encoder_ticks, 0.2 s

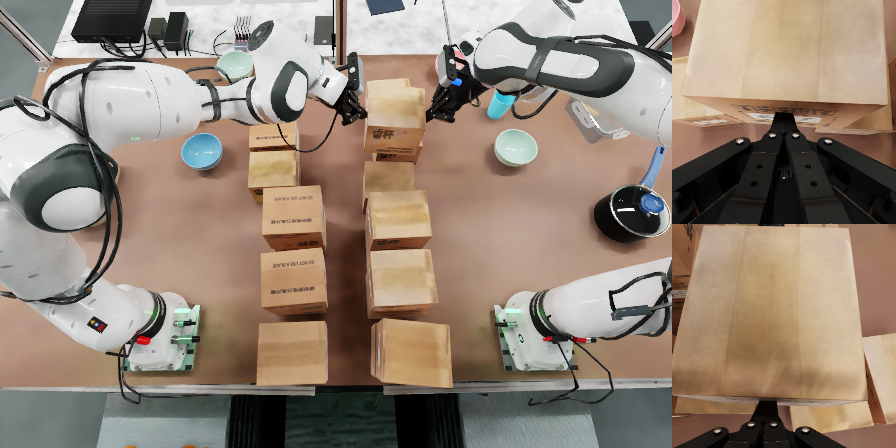R joints 13 -2 11 -127 36 132 -87, 487 -215 289, 2 49 -87, 100 -3 0, 0. L joints -32 20 -17 -106 -32 153 70, 497 -46 291, 12 -59 -80, -99 -1 -14, 1. Camera -96 15 1025, 36 1 -93, 0 -100 -1
2194,2020,2169,608,2462,3546,1057,0,1686,2276,1854,847,1686,3787,2844,1

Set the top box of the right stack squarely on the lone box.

2220,1955,2186,531,2541,3577,1033,0,1652,2241,1835,784,1685,3847,2817,0
